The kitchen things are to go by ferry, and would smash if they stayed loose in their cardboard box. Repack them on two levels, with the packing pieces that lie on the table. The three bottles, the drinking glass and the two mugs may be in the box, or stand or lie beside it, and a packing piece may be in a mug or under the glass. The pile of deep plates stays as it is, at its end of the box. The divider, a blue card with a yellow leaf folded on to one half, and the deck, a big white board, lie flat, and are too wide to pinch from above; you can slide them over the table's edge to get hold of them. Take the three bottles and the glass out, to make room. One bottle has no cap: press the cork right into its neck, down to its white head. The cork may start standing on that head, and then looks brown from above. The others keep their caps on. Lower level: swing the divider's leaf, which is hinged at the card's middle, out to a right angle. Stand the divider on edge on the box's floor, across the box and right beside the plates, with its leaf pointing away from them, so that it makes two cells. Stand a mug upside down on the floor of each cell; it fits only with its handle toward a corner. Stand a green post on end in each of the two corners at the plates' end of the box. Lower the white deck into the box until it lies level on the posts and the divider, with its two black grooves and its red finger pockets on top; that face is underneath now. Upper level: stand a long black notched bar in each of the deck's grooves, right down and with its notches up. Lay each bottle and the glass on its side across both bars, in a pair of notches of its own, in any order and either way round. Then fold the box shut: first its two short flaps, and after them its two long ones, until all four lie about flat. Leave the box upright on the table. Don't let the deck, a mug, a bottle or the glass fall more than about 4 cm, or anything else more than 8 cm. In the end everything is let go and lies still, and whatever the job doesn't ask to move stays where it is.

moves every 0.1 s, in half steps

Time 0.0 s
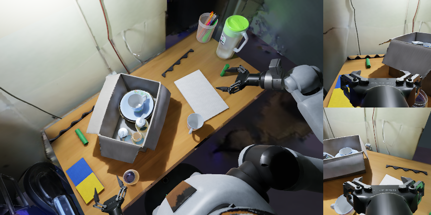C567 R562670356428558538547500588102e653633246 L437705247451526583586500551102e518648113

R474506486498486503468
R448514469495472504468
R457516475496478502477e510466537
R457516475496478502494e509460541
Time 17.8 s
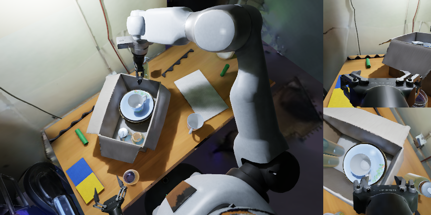C567 R467689363485598487475509596070e539569324 L437705247451526583586500551102e518648113

R482494424495484504500
R487496449499488502500
R487498449500488504500
R484498435498486506500e522490502
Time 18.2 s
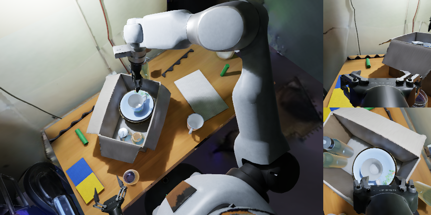C567 R464688352484597484466510594070e540566323 L437705247451526583586500551102e518648113

R483498423497486505500e524492503
R488498448497492505500
R490498449498490506500
R487500439500488507500
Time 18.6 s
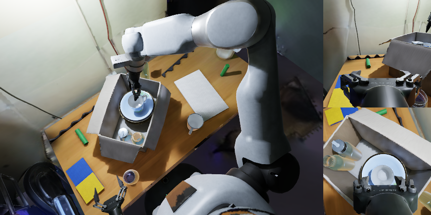C567 R462689340482597482459509591070e543565323 L437705247451526583586500551102e518648113

R483500423497486508500
R490500446497490505500
R490500449498492506500e516500505
R485500438501490510500e519502507
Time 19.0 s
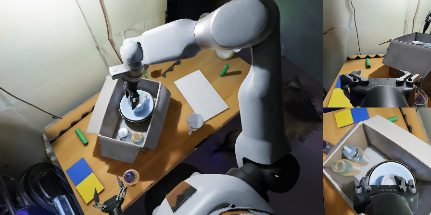C567 R459690328478595480452508588070e545564323 L437705247451526583586500551102e518648113

R484502421499486509500
R490500446498490506500
R490500449498490506500
R485502438499490509500
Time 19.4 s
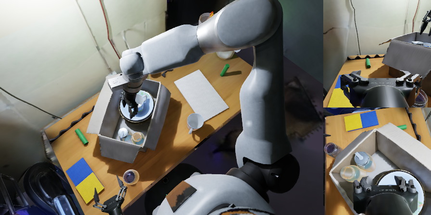C567 R457690319476594478446506584070e546563323 L437705247451526583586500551102e518648113

R485502426499488509500e508508510
R492502445498490506500e510510511
R494502454497494505500
R493504460498494506500
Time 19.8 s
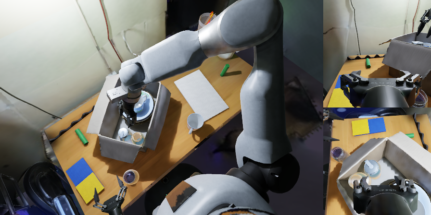C567 R455691306472593476441503581070e547564324 L437705247451526583586500551102e518648113

R491502459498492506500
R494502468498494503500
R496502473
R495502478501496503500
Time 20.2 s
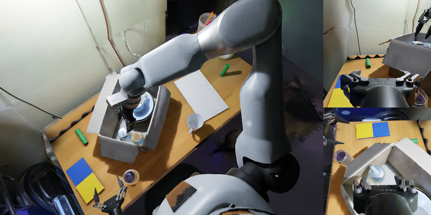C567 R454691301470592474438502579070e547565324 L437705247451526583586500551102e518648113

R496502481e504512509
R496502483e504512512
R495500485499498502500
R497500486
